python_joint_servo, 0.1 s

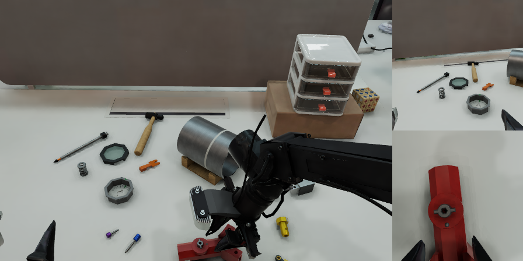R joints 30 111 79 -46 -28 -69, 307 -39 50, -8 49 -87, 99 17 1, 41. L joints -10 1 1 3 -3 3, 244 268 181, 99 -12 3, -12 -99 -3, 88. Camera -43 1 606, 77 0 -63, 0 -100 0
right.servo_j([0.517, 1.931, 1.380, -0.806, -0.488, -1.208])
right.gripper.move(0.041)
left.servo_j([-0.171, 0.018, 0.026, 0.056, -0.058, 0.050])
left.gripper.move(0.088)

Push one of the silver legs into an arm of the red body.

right.servo_j([0.447, 1.919, 1.477, -0.970, -0.464, -1.303])
right.gripper.move(0.042)
